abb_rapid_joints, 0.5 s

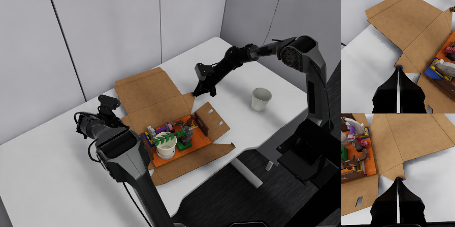R joints 4 120 -74 54 41 -98, 439 -156 56, 28 58 -77, 89 -46 -2, 0. L joints 0 129 -91 -50 46 91, 504 182 54, 34 -55 -77, -85 -52 0, 0. Camera -128 424 879, 51 -40 -76, -62 -79 0
T_ROB_R: MoveAbsJ [4.4,119.9,-73.9,53.6,40.8,-98.4], vmax, fine, tool0;
T_ROB_R: g_MoveTo 0.0;
T_ROB_L: MoveAbsJ [-0.1,129.0,-91.1,-50.0,45.6,90.9], vmax, fine, tool0;
T_ROB_L: g_MoveTo 0.0;

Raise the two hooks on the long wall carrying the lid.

T_ROB_R: MoveAbsJ [3.1,117.0,-73.1,51.2,42.0,-97.2], vmax, fine, tool0;
T_ROB_L: MoveAbsJ [1.4,126.2,-89.4,-49.1,47.4,90.7], vmax, fine, tool0;
